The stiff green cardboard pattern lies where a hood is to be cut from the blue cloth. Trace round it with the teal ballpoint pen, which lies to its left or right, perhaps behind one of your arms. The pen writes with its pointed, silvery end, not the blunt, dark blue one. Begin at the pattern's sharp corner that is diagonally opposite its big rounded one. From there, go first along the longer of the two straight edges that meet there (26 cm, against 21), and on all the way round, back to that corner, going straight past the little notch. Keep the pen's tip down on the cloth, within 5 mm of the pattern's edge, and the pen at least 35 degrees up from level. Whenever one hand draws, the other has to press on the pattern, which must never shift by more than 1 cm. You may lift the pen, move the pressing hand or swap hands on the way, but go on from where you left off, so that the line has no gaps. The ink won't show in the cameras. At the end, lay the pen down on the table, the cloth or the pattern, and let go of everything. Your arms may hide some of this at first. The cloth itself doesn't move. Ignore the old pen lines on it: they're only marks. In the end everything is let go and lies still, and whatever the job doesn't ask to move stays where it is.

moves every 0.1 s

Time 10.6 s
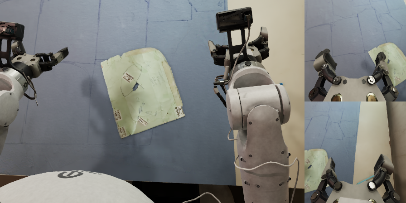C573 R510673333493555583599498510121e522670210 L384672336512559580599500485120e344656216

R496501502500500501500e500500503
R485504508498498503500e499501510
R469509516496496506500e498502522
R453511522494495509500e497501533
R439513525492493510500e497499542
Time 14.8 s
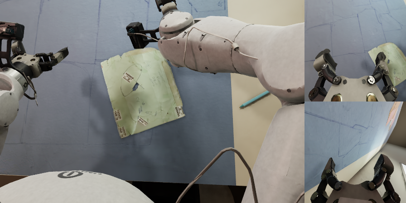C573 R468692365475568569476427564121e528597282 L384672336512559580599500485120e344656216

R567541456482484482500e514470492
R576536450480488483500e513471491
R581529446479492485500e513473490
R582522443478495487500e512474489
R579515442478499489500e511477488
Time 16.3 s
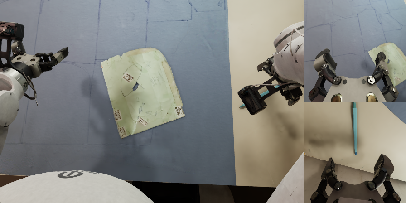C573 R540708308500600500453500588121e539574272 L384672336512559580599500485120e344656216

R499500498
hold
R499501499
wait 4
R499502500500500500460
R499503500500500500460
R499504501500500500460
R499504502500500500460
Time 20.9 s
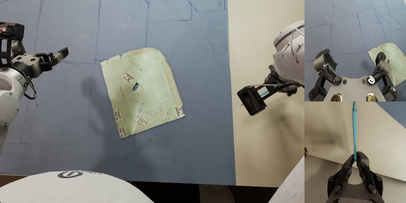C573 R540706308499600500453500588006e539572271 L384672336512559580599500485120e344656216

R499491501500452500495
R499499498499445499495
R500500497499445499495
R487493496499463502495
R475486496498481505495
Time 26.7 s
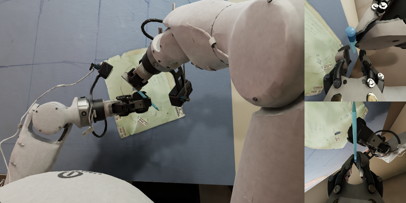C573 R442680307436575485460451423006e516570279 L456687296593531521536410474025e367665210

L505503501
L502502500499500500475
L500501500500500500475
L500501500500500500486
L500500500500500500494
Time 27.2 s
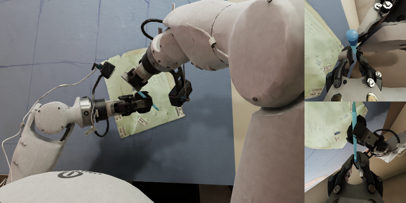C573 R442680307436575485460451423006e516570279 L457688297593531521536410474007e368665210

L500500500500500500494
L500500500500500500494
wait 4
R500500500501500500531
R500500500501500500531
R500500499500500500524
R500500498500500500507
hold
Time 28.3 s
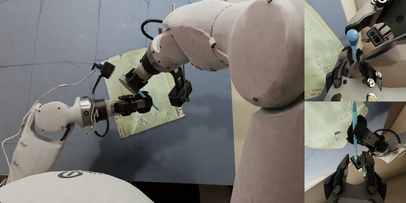C573 R442680307436576486460451423035e516570279 L457688297593531521536410474007e368665210

hold
hold
R510488502
R520477504
R522475506
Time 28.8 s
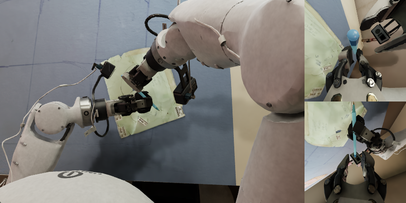C573 R446674308436576486460451422036e519566276 L457688297593531521536410474007e367665211

R519479505500500500465 L500500500522507505494
R517481503500500500465 L500500500544514509494
R511489503485518497476 L500500499551518510494
R504496501469536495500 L500500498551518511494
R502501498463542493500 L494503494532512509494
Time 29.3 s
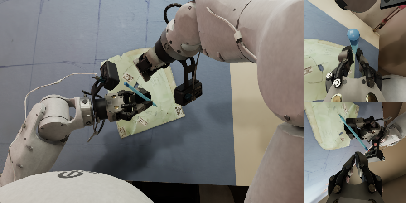C573 R452668310435575486436437455000e521561273 L456688297592532521533460415007e360663213

R501500497462543493500 L490504489514507507494
R500499497463541493500 L482509484510507510494
R498498498464541494500 L478510480511508512494e467486499
R498498500464541495500 L476511479512509513494e463483501
R499499500464541495500 L477512478512510513494
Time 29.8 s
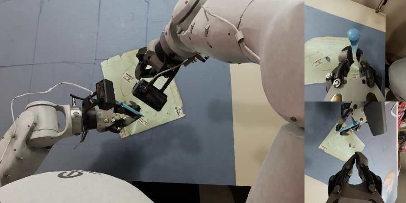C573 R452669308436575485431452554000e522561273 L447692289587546516526486404007e348658212

R499500502465541494500 L478511478512511513494
R499499502465541493500 L478511479512511512494e468479504
R499499501465541493500 L478512479511512512494e466476509
R500500501465541493500 L476515479511513513494
R500508498481528496500 L478514480510513511494
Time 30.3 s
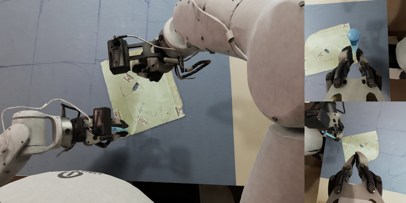C573 R451668308434574487489507599000e519561273 L436698278578562510505510401007e335648213

R499516495496516498500 L479515480509513511494e476477511
R496525485501514499500 L483515483508512509494e478478515
R493530482503517500500 L487513488507510508494
R493533478502518501500 L494507494503505504494
R493533477502518502500 L498501498e493492509
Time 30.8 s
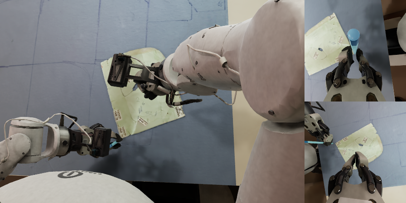C573 R449681304434574512520503598000e517563275 L430704272571570505488519402007e328641216

R492533478502518503500 Le493491511
R490533477502518504500 L498501501
R490533478502518504500
R490533477501517505500
R490534478502517506500 Le496494507
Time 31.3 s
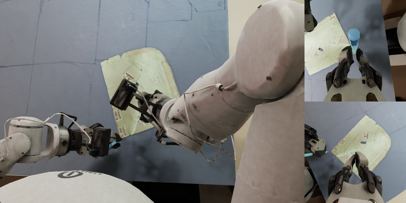C573 R445697297437567539551498586000e519581282 L430704272571570505488519403007e326639219

R491532480502516506500 Le495493509
R493523483500510505500
R496518490500508504500
R498516495502509503500
R498512495501506502500
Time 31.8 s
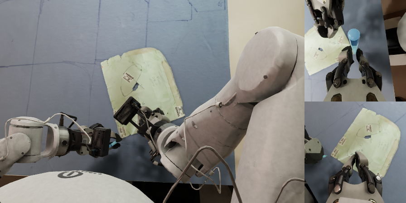C573 R443707291441562552566500575000e520603285 L430704272571570505488519403007e325638221

R497510497
R498509504 Le497495507
R500509502 Le496494507
R501507498
R503507496
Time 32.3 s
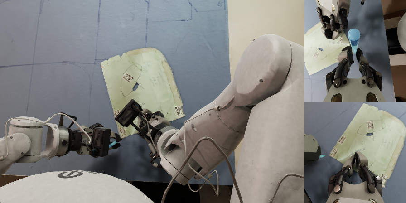C573 R442710290441561552567501575000e520608285 L430704272571571505488519403007e324637222

R504507497
R505507497
R506509496
R506509496e495502501
R506508497e495500501
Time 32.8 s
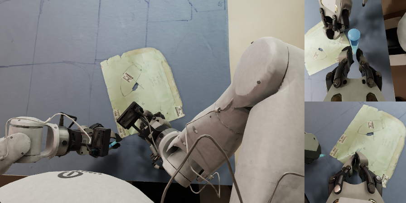C573 R442711290439559553566500575000e520609284 L430704272571571505488519403007e324636222

R506508497498501498500
R506508497498501498500
R506508497498501498500
R506508497498501498500
R506508497498501498500
R506508497498501498500
R506508497498501498500
R506508497498501498500 L500503500
R506508497498501498500 L500506501
R506508497498501498500 L500508501
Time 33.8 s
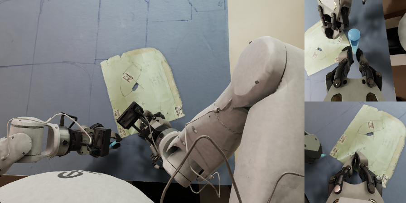C573 R442711290439559553566500575000e519609285 L430706272571571505488519403007e324637223

R506508497498501498500 L500507501501499501494
R506508497498501498500 L500506500
R506508497498501498500 L501505499
R506508497498501498500 L501504499
R506508497498501498500 L500504499
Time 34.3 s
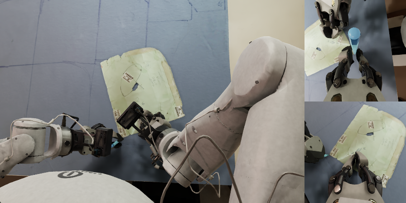C573 R442711290439559553566500575000e519609285 L430707273570571506489520403007e325638222

R506508497498501498500 L499504499e499498504
R506508497498501498500 L498503499e499498504
R506508497498501498500 L497503499
R506508497498501498500 L497503499
R506508497498501498500 L498503499
R506508497498501498500 L498503499
R506508497498501498500 L498503499
R506508497498501498500 L498503499
R506508497498500498500 L495501502499500500494
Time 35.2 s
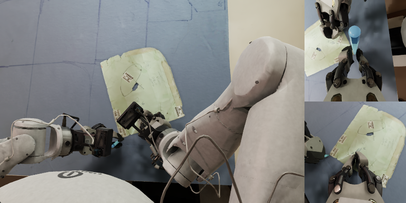C573 R442711290439559554566501575000e519609285 L430707273571570506489520403007e325637223

R506508496498500498500 L493500505499501499494
R506508497498501497500 L493500508499500499494
R506508497498501497500 L494500510
R506508497498501498500 L495500510500499500494
R506508497498501498500 L496500511499499499494
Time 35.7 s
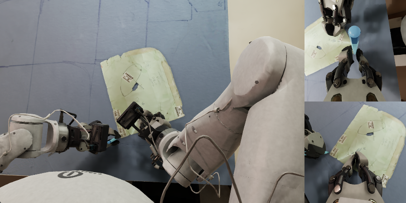C573 R442711290439559553566500575000e519609285 L428707275572569504489517402007e324636224

R506508497498501498500 L497500511
R506508497498501498500 L497500512500498500494
R506508497498501498500 L496500511500498500494
R506508496498501498500 L496500511499498499494e498496509
R506508496498501498500 L497500512e499496510
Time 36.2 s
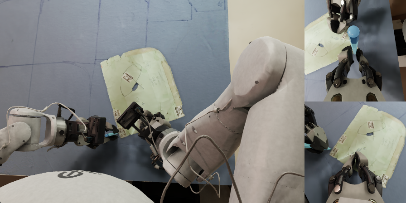C573 R442711290439559554566500575000e519609285 L427707278574568504491515402007e324636226

R506508497498501498500 L497501512
R506508497498500498500 L497500511500499500494
R506508497498500498500 L497500510499498499494
R506508497498501498500 L496500512
R507508497498501497500 L497500512
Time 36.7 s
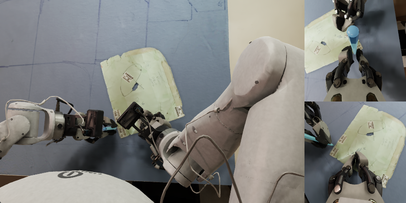C573 R442711290439559553566500575000e519609285 L425707282574567504492514401007e324636228

R506508497498501497500 L497500512500498500494
R506508497498501498500 L496500512e499496509
R506508497498501498500 L496500512499498500494e499495510
R506508497498501498500 L496500512
R506508497498501498500 L497500511499498499494
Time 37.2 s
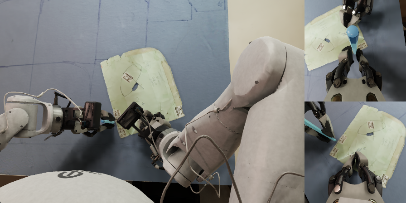C573 R442711290439559554566500575000e519609285 L424707286575566504495512401007e324635231

R506508497498501498500 L497500511
R506508497498501498500 L496500512499498498494
R506508497498501498500 L496500513499498498494
R506508497498501498500 L496500513498498499494e500497510
R506508497498501498500 L496500513498498499494e500496511
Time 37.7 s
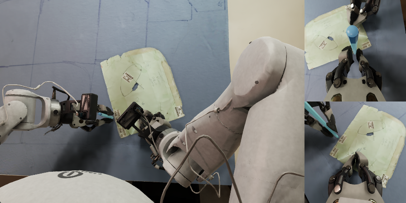C573 R442711290439559554566500575000e519609285 L422707291577564503498508400007e325635234

R506508497498501498500 L496500513499498499494
R506508497498501498500 L497500512499498498494
R506508497498501497500 L498500512
R506508497498501497500 L498500513499498499494
R506508497497501498500 L497500513500497500494e500496509
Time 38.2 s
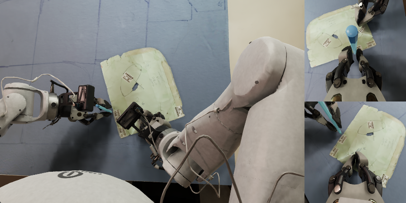C573 R442711290439559554566500575000e519609285 L421707295579562503500505400007e325635236

R506508497497501498500 L497500512e499494509
R506508496498500498500 L497500511501498500494
R506508496498500498500 L497500511
R507508497498501498500 L498500509500498500494
R507508497498501497500 L498500509
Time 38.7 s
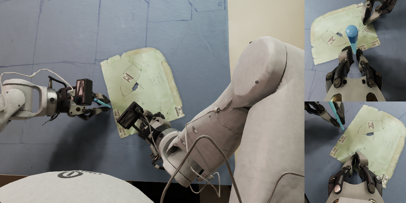C573 R442711290439559553566501575000e519609285 L420707299579561505503505400007e325634239

R506508496498501497500 L498500509500498500494
R506508497498501498500 L498500509e499495507
R507508497498501498500 L499500506e499494506
R506508496498501498500 L499500504
R506508496498500498500 L499500503
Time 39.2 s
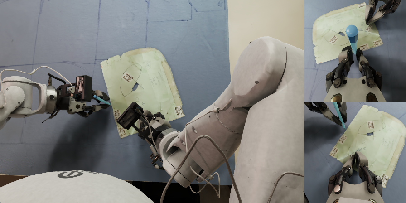C573 R442711290439559554566500575000e519609285 L419707301579561506504504400007e325633240

R506508497498500498500 L499500502
R507508497498501498500
R507508497498501497500
R506508497498501497500
R506508497498501498500
R507508497498501498500
R506508496498501498500
R506508497498501498500 L499500506500498499494
R506508497498501498500 L497500510499498497494
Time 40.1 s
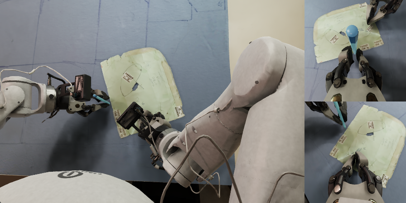C573 R442711290439559554566500575000e519609285 L419707302580560507506504400007e325633241

R506508497498501498500 L496500512499497498494
R506508497498501498500 L496500512499497499494
R506508497498501498500 L497500511
R506508497498501498500 L497500511499498498494
R506508497498501498500 L497500512499497498494e501496508
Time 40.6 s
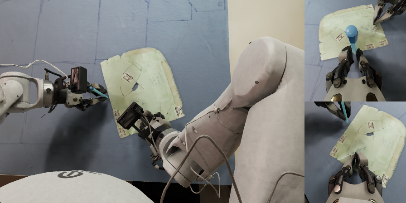C573 R442711290439559554566500575000e519609285 L417707307581558509510501401007e327634242

R506508497498501497500 L497500512499497498494e501495509
R506508497498501497500 L496500512499498499494
R507508497498500498500 L496500511499498498494
R507508497498500498500 L497500511499497498494
R507508497498501498500 L498500511500497498494
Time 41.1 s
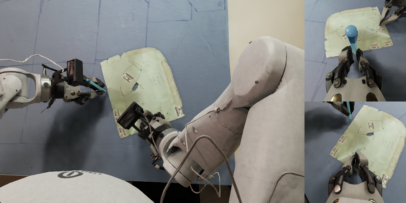C573 R442711290439558553566501575000e519609285 L415707312583555511514499401007e327633245

R506508497498501497500 L498500512500497499494
R506508497498501497500 L498500512500497499494e502497507
R507508497498501497500 L497500512e501496508
R507508497498501498500 L497500511500498499494
R507508497498501498500 L497500511500497499494
